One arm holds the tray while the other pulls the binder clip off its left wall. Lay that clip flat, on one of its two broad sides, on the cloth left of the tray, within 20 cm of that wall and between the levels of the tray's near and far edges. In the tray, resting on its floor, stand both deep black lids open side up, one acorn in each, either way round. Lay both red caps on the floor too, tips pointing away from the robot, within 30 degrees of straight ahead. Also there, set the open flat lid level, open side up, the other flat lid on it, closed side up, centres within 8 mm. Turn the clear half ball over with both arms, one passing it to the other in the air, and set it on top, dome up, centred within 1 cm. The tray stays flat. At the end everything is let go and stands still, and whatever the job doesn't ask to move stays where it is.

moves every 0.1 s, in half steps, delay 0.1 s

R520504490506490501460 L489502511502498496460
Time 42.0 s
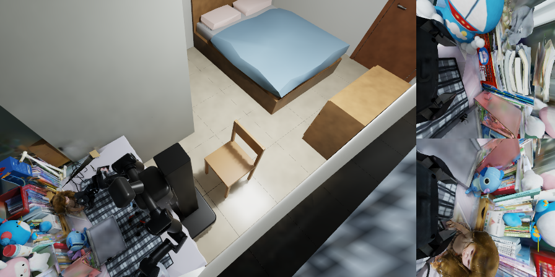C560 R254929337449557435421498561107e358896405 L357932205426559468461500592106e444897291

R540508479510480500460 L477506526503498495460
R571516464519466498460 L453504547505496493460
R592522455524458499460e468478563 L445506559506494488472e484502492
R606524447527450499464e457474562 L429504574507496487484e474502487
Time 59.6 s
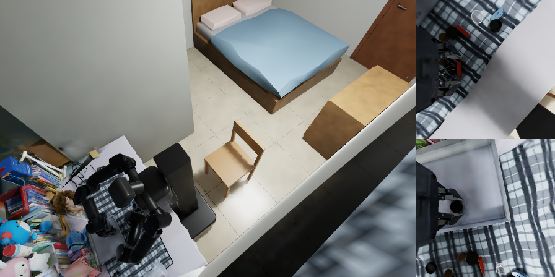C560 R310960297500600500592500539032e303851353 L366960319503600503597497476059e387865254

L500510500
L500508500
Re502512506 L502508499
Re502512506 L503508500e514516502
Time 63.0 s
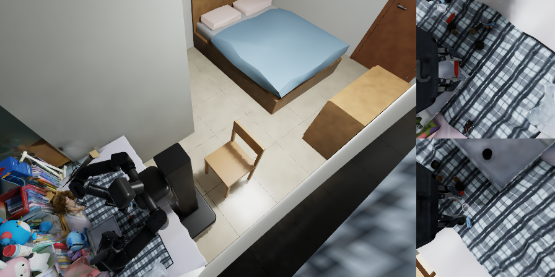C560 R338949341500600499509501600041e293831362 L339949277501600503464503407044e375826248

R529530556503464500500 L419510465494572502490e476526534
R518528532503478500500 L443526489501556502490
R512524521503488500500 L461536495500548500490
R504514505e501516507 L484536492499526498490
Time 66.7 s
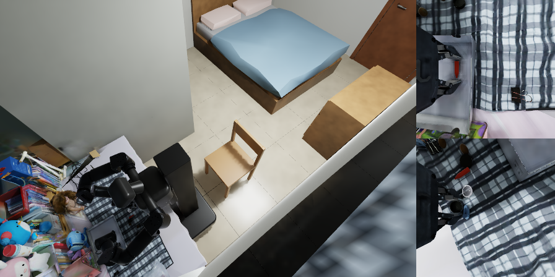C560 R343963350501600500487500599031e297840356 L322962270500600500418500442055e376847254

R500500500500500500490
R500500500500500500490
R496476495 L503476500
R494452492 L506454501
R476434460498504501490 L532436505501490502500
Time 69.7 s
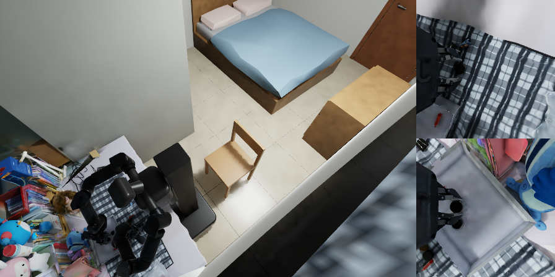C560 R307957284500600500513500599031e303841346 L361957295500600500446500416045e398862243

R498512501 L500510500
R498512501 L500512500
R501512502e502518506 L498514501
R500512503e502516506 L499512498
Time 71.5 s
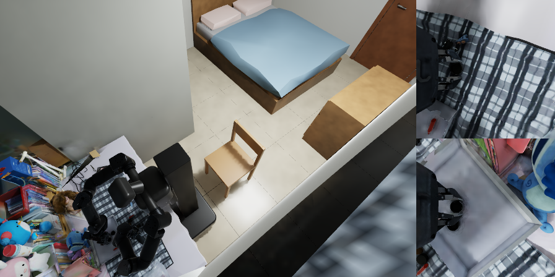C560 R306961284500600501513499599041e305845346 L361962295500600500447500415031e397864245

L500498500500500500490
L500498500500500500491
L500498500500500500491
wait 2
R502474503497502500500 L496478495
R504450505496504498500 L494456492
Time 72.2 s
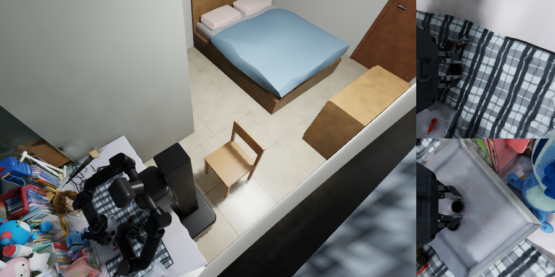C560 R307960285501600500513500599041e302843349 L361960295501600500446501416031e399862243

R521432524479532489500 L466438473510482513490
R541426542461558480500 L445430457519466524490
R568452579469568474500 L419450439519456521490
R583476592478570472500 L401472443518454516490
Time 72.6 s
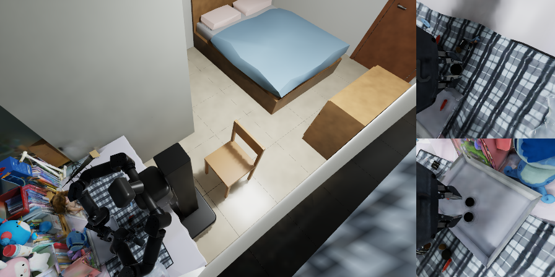C560 R313949290507598481541514590041e295839361 L354950290491599508460504408031e403858238

R598496601498568478500 L387490454508452504490
R595502604515568483500 L387498467501452492490
R588506583524560491500 L392506489494460487490
R578516576533556497500 L406512490489464483490
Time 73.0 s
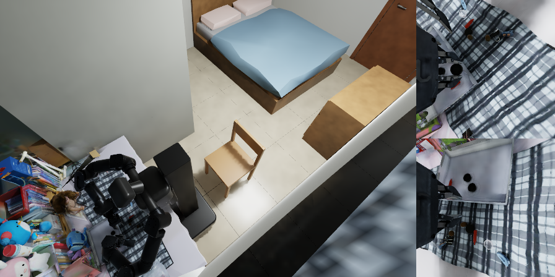C560 R330948313505598481584506555041e295853377 L331948282489599508495508400031e396858242

R563528547530544499500 L435526498489472483490
R548540531527536502500e542556467 L455536497490476485490
R527538522517522502500e518516468 L479536496493486488490
R506528511510510503500 L494528499495494494490
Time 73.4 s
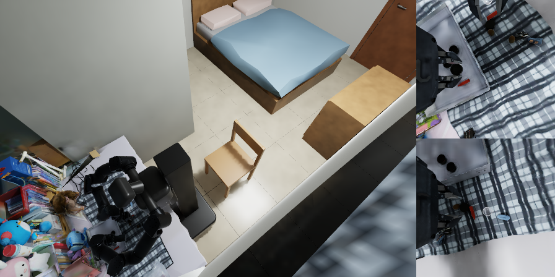C560 R340953320502600497594500533041e302866376 L321953282498600502511502401031e383859253

R498512504 L502516499e499510511
R499504498 L502508499
hold
hold
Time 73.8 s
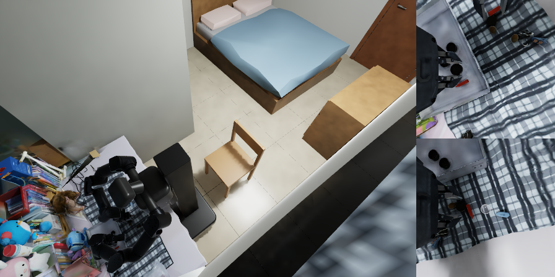C560 R340955321500600500595499530041e303866373 L320955282500600500513500401031e381860257

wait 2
R498506497 L500506500
R499510496 L501510502
R499510496 L503510500
R500512497e494488487 L503512500
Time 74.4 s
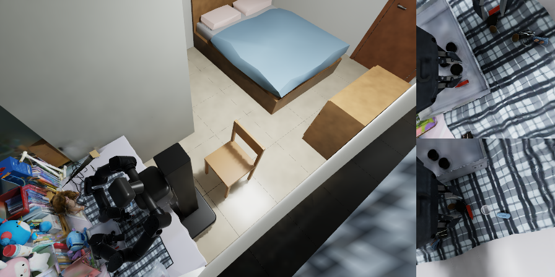C560 R340956320500600500595500530041e303866373 L320956282500600500513500401031e381860257

R499512498498500501500e493486485 L502514499
R493508498 L503512500
R496510498 L503512500
R500512497 L500514500
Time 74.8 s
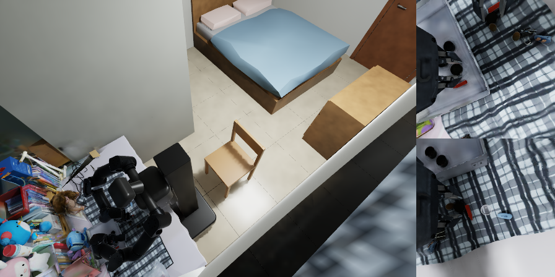C560 R340959320500600499595500530041e303865371 L321958282500600500513500401031e381861258

R500512500 L500512500
R500510500 L502510499
R500510500e498494491 L502510499
R500508500e497494490 L502508499
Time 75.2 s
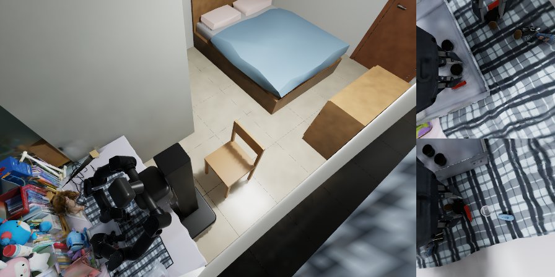C560 R339961320500600499595500530041e303865371 L321960282500600500513500401031e380862259

R498506501
R499504498
R500506500
R500506500
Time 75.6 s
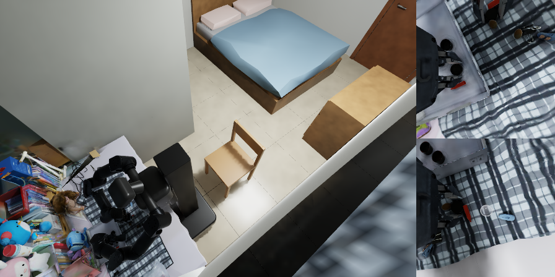C560 R339962320500600499595500530041e303864370 L321961282500600500513500401031e380862259

R500500500
hold
R500498500
hold
R500498500500500500479 L500500500500500500514
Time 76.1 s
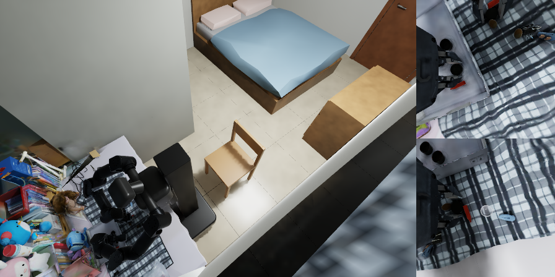C560 R339962319500600499595500530042e303864370 L321961281500600500513500401031e380862259

R500498500500500500479 L500498500500500500511
R497498500500500500485 L500498500500500500508
R496500501498500501490
R496500501498500501490
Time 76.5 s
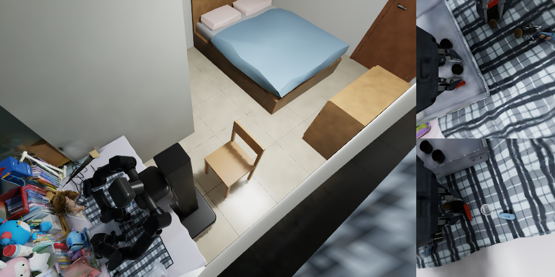C560 R340962320501600499595500530031e303864370 L321961281500600500513500401041e380862259

R497500500500500500490
hold
hold
hold
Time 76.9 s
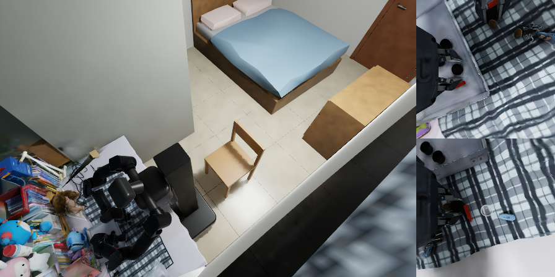C560 R340962319501600499595500530031e303864370 L321961282500600500513500401041e380862259

hold
R497482500 L504478499
R496464498 L508458497
R482442481491512495490 L533440487510494513500
R470432468481524492490 L559432481520486525500
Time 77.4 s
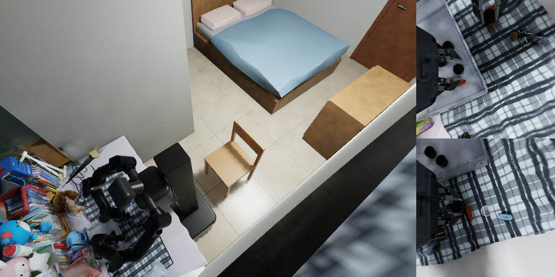C560 R339958319501600499596499529031e301862371 L323955282499600501514501401041e385861254

R445444447477536490490 L597456474521482524500
R436462431476540486490 L614478486522482521500
R437482417486542488490 L619494518516482513500
R445494411497542492490 L618500540509482505500
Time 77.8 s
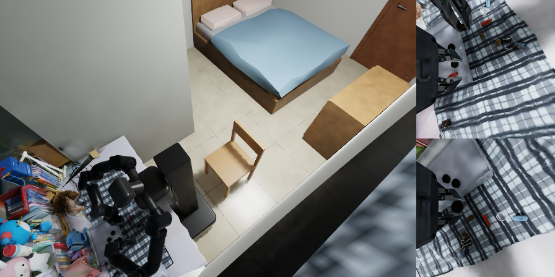C560 R327948306507598483600493502031e298859376 L343947277481597512527517405041e415863237

R464498403505538496490 L587502584502484493500
R474498403512536499490 L559506601498484484500
R486500414516530500490 L529506615496488482500
R491504423517526502490 L518512600491488479500e462564558
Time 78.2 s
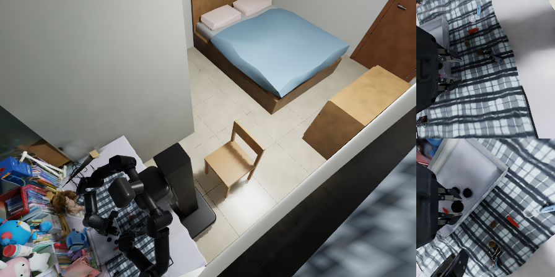C560 R321949289504599489597493476031e303859362 L356948293487599507540512409041e424869239

R495514442515520503490 L506516585491492482500e457558559
R499520457514518504490 L502522567493492485500
R503520478511512504490 L501522540494494489500
R504516486507508502490 L502518529497496492500
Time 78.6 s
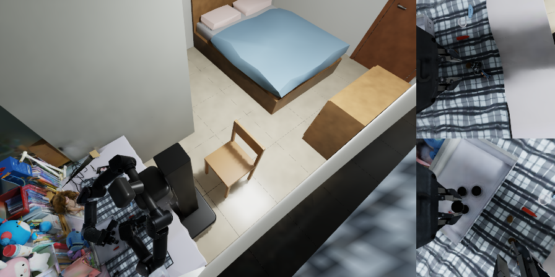C560 R319952281501600498593499464031e310859348 L356950306497600501545503411041e418877248

R503508495 L501510512
R506502498 L502506506
R504500499
R504500499
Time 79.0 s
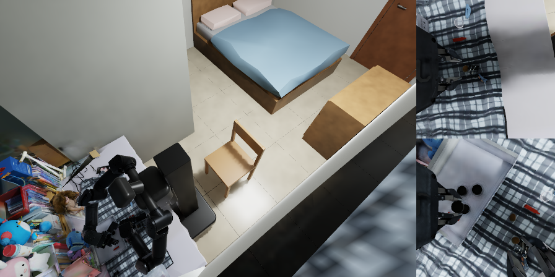C560 R319953280499600500592501462031e313859345 L356952308499600500546501411041e416879250

R504500499
R506500498
R504500499
hold
hold
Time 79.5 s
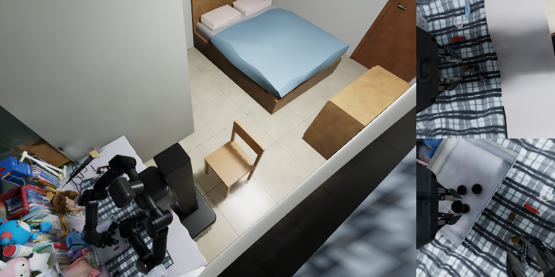C560 R319953280500600500592500462031e313859345 L357952308499600500546500411041e416879251

hold
R503504500 L498504501502496499494
R503508500 L500510503502494499494
R504510502 L501512504500492500500
R503510500 L500512503500492500500
R503510500 L501512504502492499500
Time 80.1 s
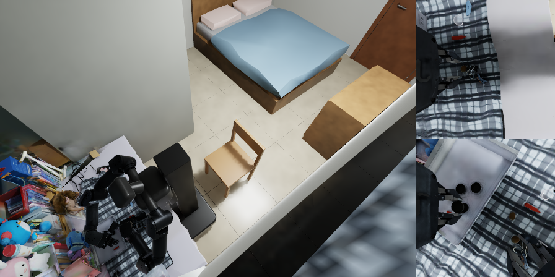C560 R320954280500600500592500462031e314859345 L357954308500600500550500413036e417880252

R503508500 L500512503500494500500
R503510500 L498512501500494500500
R501510502 L500514503
R501510502 L498512501500496500500
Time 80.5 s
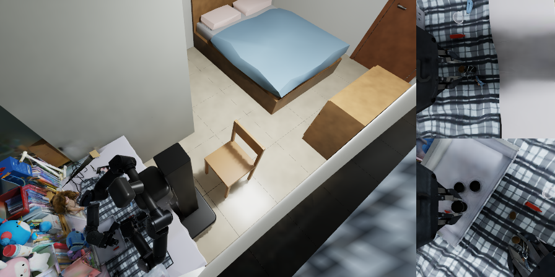C560 R321956280500600500592500462031e314860345 L357957309500600500554500416036e418881253

R501510502 L498512501
R500510500 L501514502500498500500
R500510500 L501512502
R500510500 L501512502
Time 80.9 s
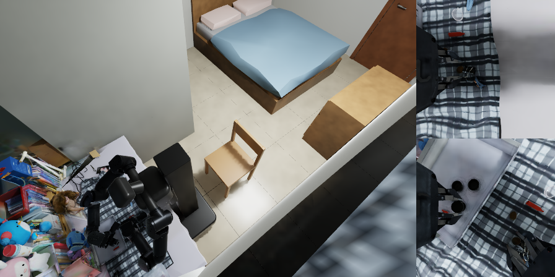C560 R321958281500600500592500462031e315861344 L357959309500600500555500417036e418882254

R500508500 L500512500
R500504500 L502508499
R497502500
hold
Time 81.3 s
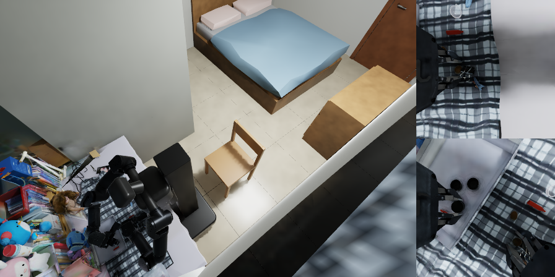C560 R321959281500600500592500462031e316861344 L357961309500600500556500417036e418882254

hold
R499500498500498500514 L500500500500500500477
R499500498500498500511 L500500500500498500477
R498498501500500500508 L500500500500498500484
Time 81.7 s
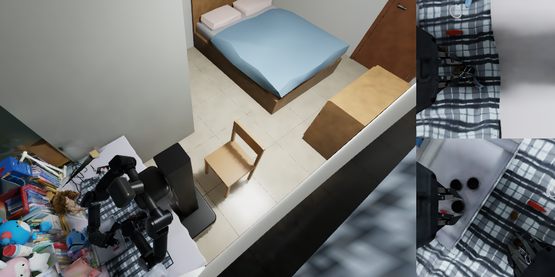C560 R321959281500600500592500462036e316861344 L357961309500600500556500417025e418883254

L500500500500500500493
L500500500500500500493
L500500500500500500492
hold
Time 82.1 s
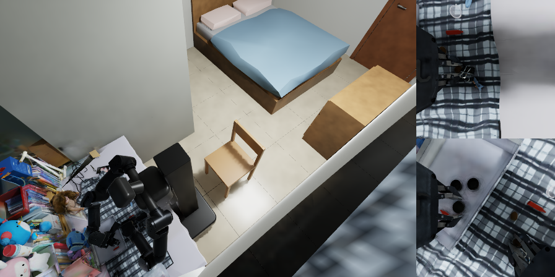C560 R321959281500600500592500462041e314861345 L357961309500600500556500417021e419882253

R500482503 L501478494
R501464507497502500500 L500456487
R498450530485510494500 L495436458510508520490
R496446549476518489500 L491426431520514538490
R493464587476524486500 L487444390518516542490
